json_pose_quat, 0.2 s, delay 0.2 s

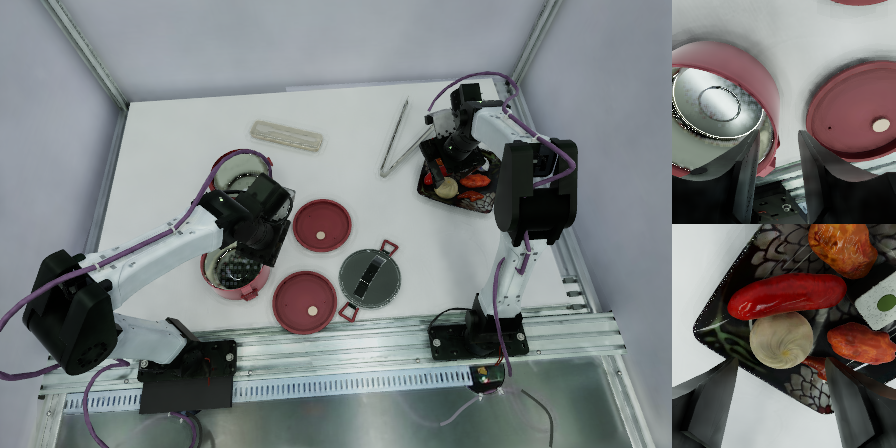R 387 -310 63, 24 8 -97, 32 -95 1, 75. L 193 134 94, 27 -12 -96, -43 -90 0, 33. Camera -151 -8 888, 46 -2 -89, -7 -100 -2
{"right": {"position": [0.387, -0.310, 0.063], "rotation": [0.017, -0.978, -0.163, -0.126], "gripper": 0.075}, "left": {"position": [0.193, 0.134, 0.094], "rotation": [0.030, 0.965, -0.216, 0.144], "gripper": 0.033}}

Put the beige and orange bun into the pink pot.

{"right": {"position": [0.386, -0.310, 0.027], "rotation": [0.019, -0.979, -0.163, -0.119]}, "left": {"position": [0.192, 0.190, 0.131], "rotation": [0.023, 0.978, -0.148, 0.146], "gripper": 0.034}}
